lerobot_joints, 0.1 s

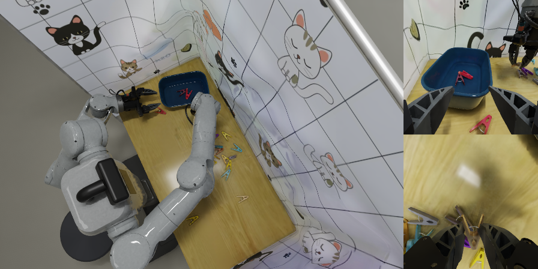R joints -2 -109 -30 -46 28 26 69, 434 123 42, 1 -9 -100, 85 53 -3, 22. L joints 135 -98 -136 -130 -11 17 -51, 270 338 105, 91 -16 -38, -15 -99 5, 52. Camera 262 -144 1298, 10 19 -98, 89 -45 0
{"right_j1.pos": -1.8, "right_j2.pos": -108.5, "right_j3.pos": -30.2, "right_j4.pos": -45.7, "right_j5.pos": 28.4, "right_j6.pos": 26.0, "right_j7.pos": 68.6, "right_grip.pos": 28, "left_j1.pos": 134.9, "left_j2.pos": -98.4, "left_j3.pos": -135.7, "left_j4.pos": -130.3, "left_j5.pos": -11.3, "left_j6.pos": 16.6, "left_j7.pos": -51.0, "left_grip.pos": 66}

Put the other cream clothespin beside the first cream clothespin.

{"right_j1.pos": 4.8, "right_j2.pos": -102.8, "right_j3.pos": -30.9, "right_j4.pos": -54.6, "right_j5.pos": 28.5, "right_j6.pos": 28.4, "right_j7.pos": 73.1, "right_grip.pos": 21, "left_j1.pos": 136.3, "left_j2.pos": -97.6, "left_j3.pos": -136.6, "left_j4.pos": -131.3, "left_j5.pos": -11.4, "left_j6.pos": 19.4, "left_j7.pos": -51.9, "left_grip.pos": 66}
